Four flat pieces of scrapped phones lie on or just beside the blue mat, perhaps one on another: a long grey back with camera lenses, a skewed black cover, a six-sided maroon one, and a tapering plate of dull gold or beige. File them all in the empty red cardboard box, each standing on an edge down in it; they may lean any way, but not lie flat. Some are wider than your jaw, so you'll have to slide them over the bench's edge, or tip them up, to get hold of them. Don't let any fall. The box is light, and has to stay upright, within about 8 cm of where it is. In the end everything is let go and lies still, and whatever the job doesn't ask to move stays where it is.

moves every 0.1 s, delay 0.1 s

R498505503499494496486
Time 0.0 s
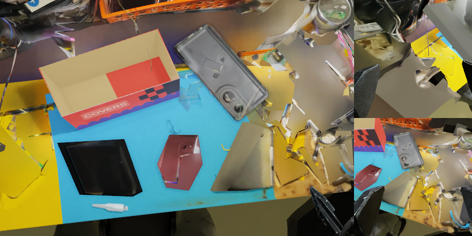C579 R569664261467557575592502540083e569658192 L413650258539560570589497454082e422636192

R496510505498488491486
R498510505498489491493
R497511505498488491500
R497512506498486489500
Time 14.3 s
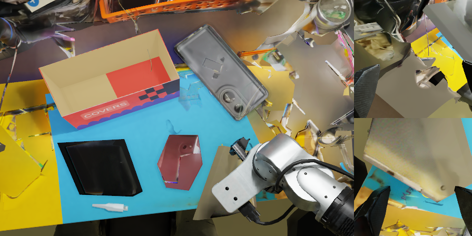C579 R547709262498600497434501575069e578645232 L413650258539560570589497454082e422636192

R499491502
R499496504
R500497504
R500497504
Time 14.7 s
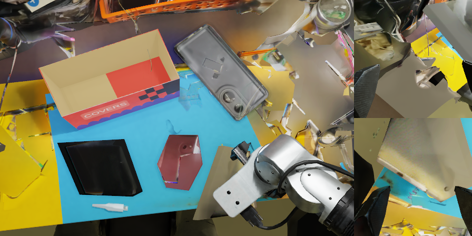C579 R547707261498600495433502574069e579643232 L413650258539560570589497454082e422636192

R500497504
R500498503
hold
hold
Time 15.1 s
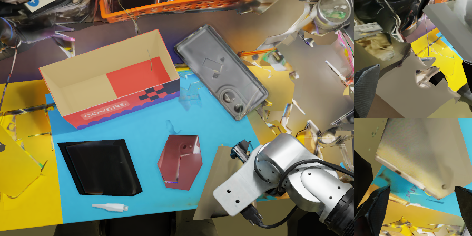C579 R547707261497600496433501574069e579644232 L413650258539560570589497454082e422636192

hold
R498500501499508499500
R496500502497515499500
R493500503496520499500
R493500503495522499500
R494500502495522498500
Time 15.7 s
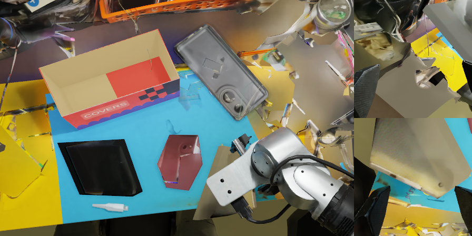C579 R545707263498600493447505585069e578646234 L413650258539560570589497454082e422636192

R495501502496522498500
R495501502496522498500
R494501502496522498500e492501514
R494500503496521498500e492499516
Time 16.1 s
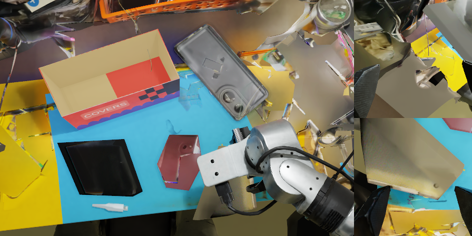C579 R542706264497599489471510595069e575650237 L413650258539560570589497454082e422636192

R495503499494522497500
R495504498493522498500
R495503500494522498500
R498507500497514498500
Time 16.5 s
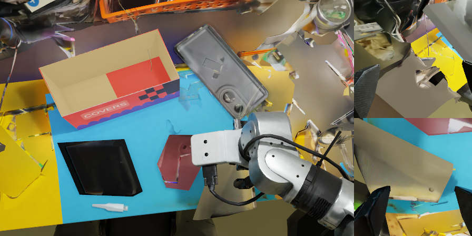C579 R540707266495599484497516599069e572650242 L413650258539560570589497454082e422636192

R499512500499507499500e496501505
R500512500e499498503
R500510496
R500506493
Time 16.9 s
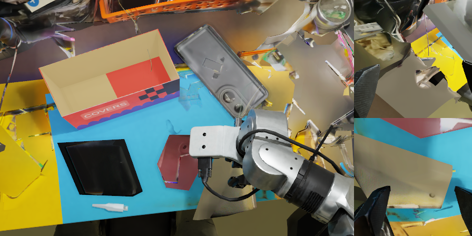C579 R540710266495598483507518598069e571651243 L413650258539560570589497454082e422636192

R499503491
R499502491
R499502490
R499502489
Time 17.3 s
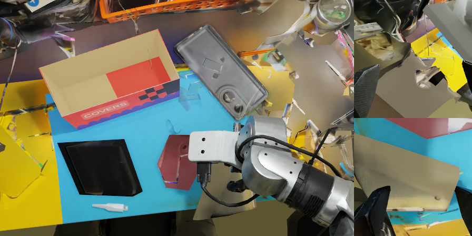C579 R539710264495599484507517598069e571652243 L413650258539560570589497454082e422636192

R499502489
R499502489
R499502489
R499502489
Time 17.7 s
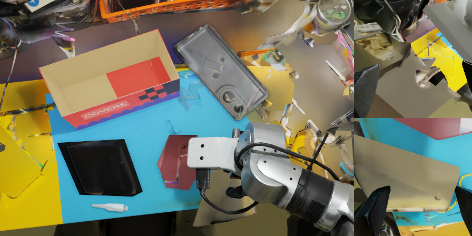C579 R539710262495599484507517598069e572652242 L413650258539560570589497454082e422636192

R499502490
R500492494
R501483498
R500485499
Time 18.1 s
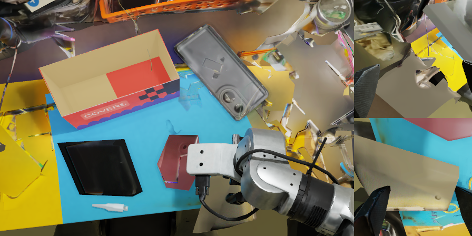C579 R539709260495598483507518598069e572651241 L413650258539560570589497454082e422636192

R498493500
R498499499
hold
hold
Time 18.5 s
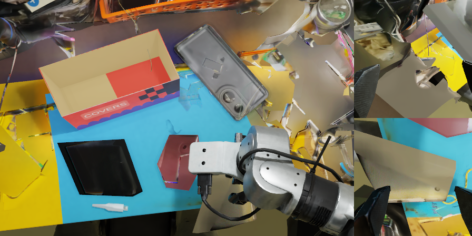C579 R539706260495598482507518598069e573650241 L413650258539560570589497454082e422636192

R500500495505497505468
R501501490509494509468
R500499490510494510482
R496497493511493512500
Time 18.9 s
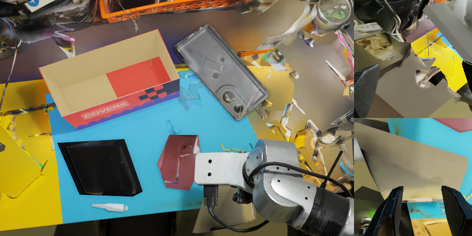C579 R540707256490599486504514599039e576649235 L413650258539560570589497454082e422636192

R497498491512493513500
R498498492511494511500
R495496494512493513500
R496497493513492514500
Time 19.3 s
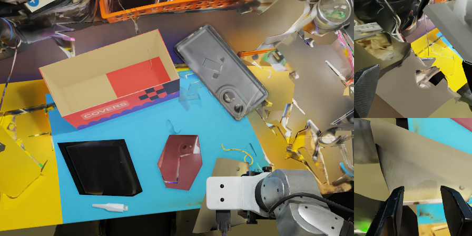C579 R541707252479598497497502600038e581645223 L413650258539560570589497454082e422636192

R497497492511493512500
R495496495512493513500
R496497492512494514500
R498498490510495512500
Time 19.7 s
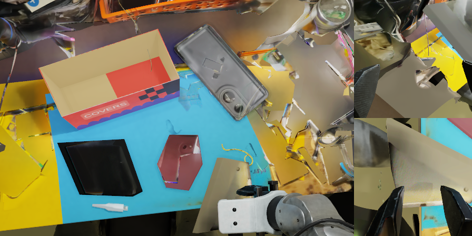C579 R541706247466594508490488599038e582636215 L413650258539560570589497454082e422636192

R497497493512494512500
R498499492513494511500
R500500489511495509500
R501500489512496508500
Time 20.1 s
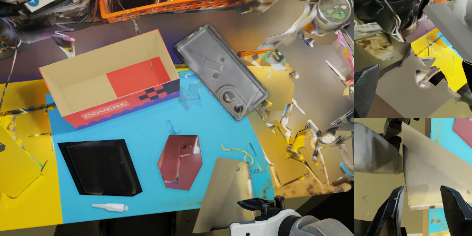C579 R541706244454587518487473595038e582630211 L413650258539560570589497454082e422636192

R501501488513496507500
R502502487513497506500
R500502489507498504500
R501503489507499503500
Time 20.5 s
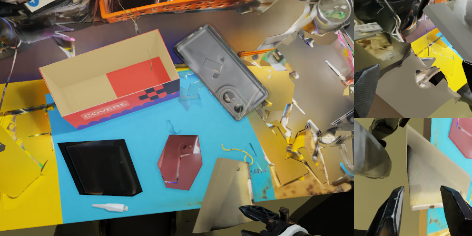C579 R542705242447579531485456588038e582630208 L413650258539560570589497454082e422636192

R501504488509500503500
R502505485510500502500
R501505486506499501500
R501505487507500501500
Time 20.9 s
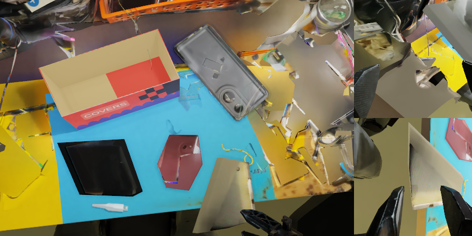C579 R542705242445573541485443581038e581632204 L413650258539560570589497454082e422636192

R501505487509502501500
R501506485511502500500
R501506486506501500500
R501506487507501499500
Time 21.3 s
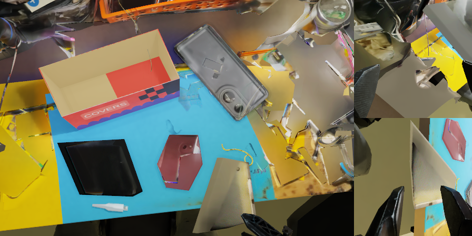C579 R542706241446566552486432572038e580635199 L413650258539560570589497454082e422636192

R501506487510503499500
R500506487510503499500e491510478
R501507486511504497500e488512476
R501507487514505496500
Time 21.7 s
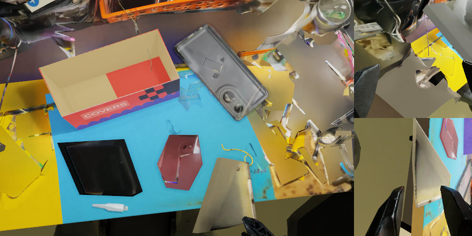C579 R543707240449558564487422561038e577639194 L413650258539560570589497454082e422636192

R501506489510503497500
R499507488509503497500
R498506489512505497500
R499507489516507495500
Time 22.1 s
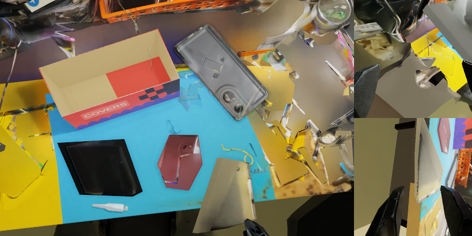C579 R544708240456547576486412546038e573644188 L413650258539560570589497454082e422636192

R498508488516507494500
R497507488509504496500
R496505487
R496503488
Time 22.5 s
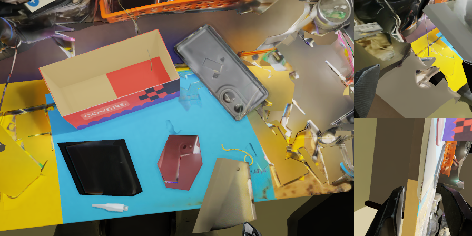C579 R544709240465534587483406530038e567650183 L413650258539560570589497454082e422636192

R495503489497499502500
R495504489497499502500
R495504489496499502500
R496503491497500501500
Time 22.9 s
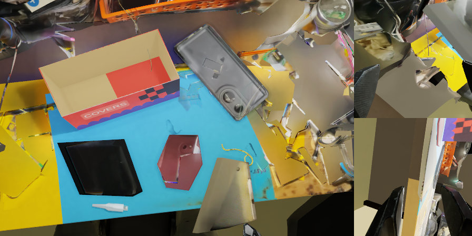C579 R544710240464534587483406530038e567650183 L413650258539560570589497454082e422636192

R497501494
R498500497
hold
hold
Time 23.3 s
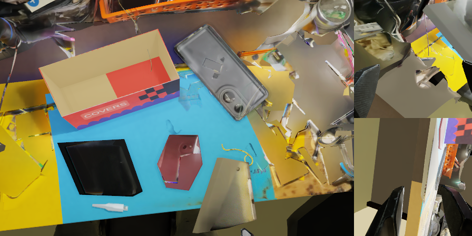C579 R543710238464535586483406531038e566650182 L413650258539560570589497454082e422636192

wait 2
R498501505500500500494
R496502511500500500494
R496501511
R495500513
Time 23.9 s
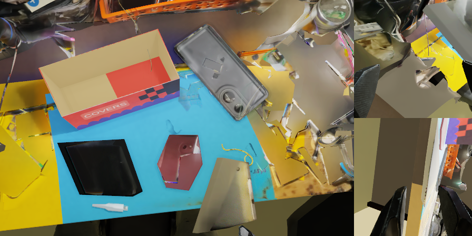C579 R542710239464536586483407532033e566651183 L413650258539560570589497454082e422636192

R495501514
R496500513
R496501513
R495500514
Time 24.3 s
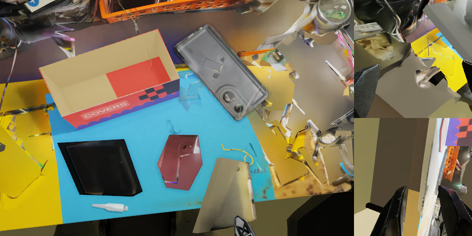C579 R541711243464536586483407532033e566653184 L413650258539560570589497454082e422636192

R496500513501500501500
R498499508501500501468
R500499504500500501468
R500500502500500501483
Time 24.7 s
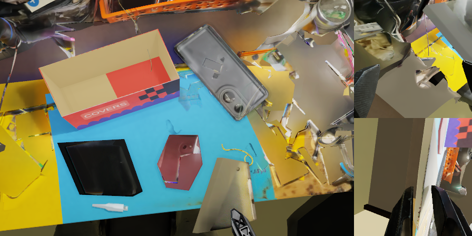C579 R539711247463534586483406530016e566654185 L413650258539560570589497454082e422636192

R501502502499500500487
R501502502499500500487
R501502501499500500487
R501490501
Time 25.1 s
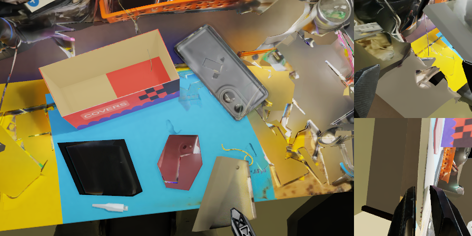C579 R539710247463533587484406529014e567654185 L413650258539560570589497454082e422636192

R502478500
R501467501
R501465502500501499491
R501477503500501499493
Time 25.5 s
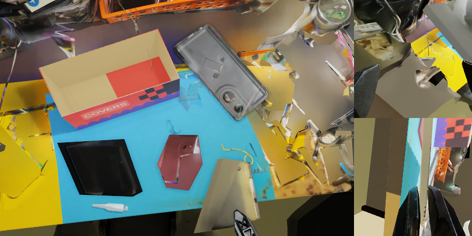C579 R539703246462536585483407532008e568648184 L413650258539560570589497454082e422636192

R501487504502501500494
R500491507504501501494
R501493505504500501494
R501494505503500501494
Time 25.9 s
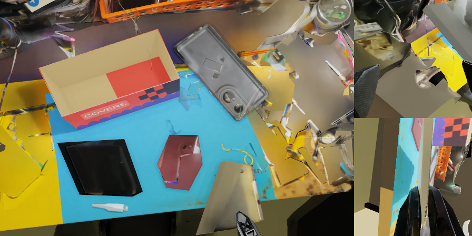C579 R539700246463538585483408534007e569644183 L413650258539560570589497454082e422636192

R500494504503500501494
R500495503
R500496503
R500498501
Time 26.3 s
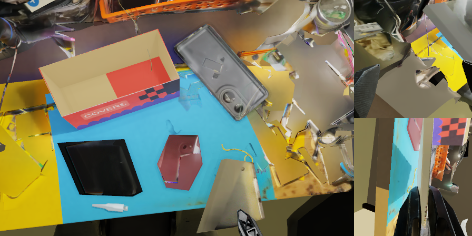C579 R540699247463536586483407532007e569644183 L413650258539560570589497454082e422636192

hold
hold
R497493506499492501494
R493486511498484503494
R490482515497480504494
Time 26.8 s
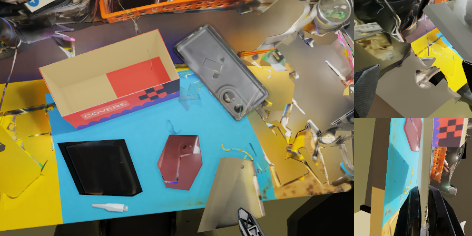C579 R539697248458536583481407531007e571643185 L413650258539560570589497454082e422636192

R490481516497480505494
R489480517496480506494
R488479518495480506494
R487479519494481505494
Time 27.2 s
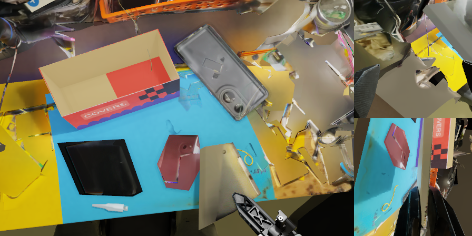C579 R535690253435536567478407529007e579637198 L413650258539560570589497454082e422636192

R485479520493481505494
R482477522491482505494
R480478521488482505494
R484484514489487504494
